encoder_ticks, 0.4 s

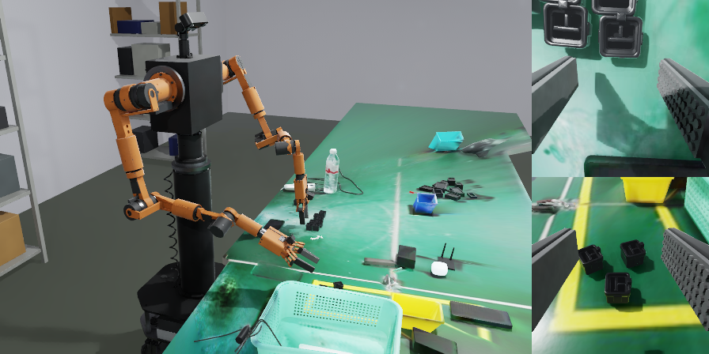R joints 102 -88 -81 -75 20 24 -23, 623 -343 105, 91 -1 -41, 0 -100 1, 55. L joints -117 -93 156 -80 -17 92 -68, 469 109 44, 12 1 -99, 5 -100 0, 54. Camera 935 -1682 909, -32 88 -34, 94 34 0
3214,1047,1122,1196,2281,2316,1786,55,719,989,3826,1134,1853,3092,1269,54

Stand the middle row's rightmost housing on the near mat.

3214,1045,1123,1200,2278,2317,1787,56,714,934,3743,1247,1832,3085,1356,56
